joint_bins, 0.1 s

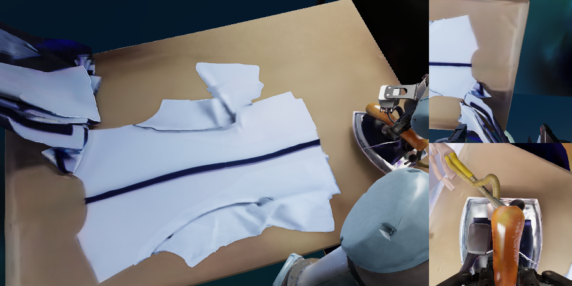R joints 39 -83 114 -121 -91 -74, 406 -605 115, -1 0 -100, -39 92 0, 26. L joints 73 -126 111 -103 -81 -16, 376 374 426, 49 1 -87, -4 100 -1, 88. Camera 155 -39 955, 38 -11 -92, -28 -96 0

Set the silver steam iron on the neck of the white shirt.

130 127 129 128 128 130 0 128 128 128 128 128 128 255
